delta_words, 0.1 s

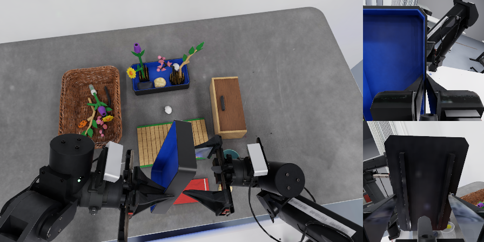R 12 475 76, -98 -21 2, -5 32 94, 86. L -24 455 26, 94 33 -5, 7 -33 -94, 4. Camera 743, 0 93 36, 100 0 0

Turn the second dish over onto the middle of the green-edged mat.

R down 3 near 2 ccw 1 tipright 1 open 1 L right 1 up 4 near 2 cw 1 tipright 1 close 4
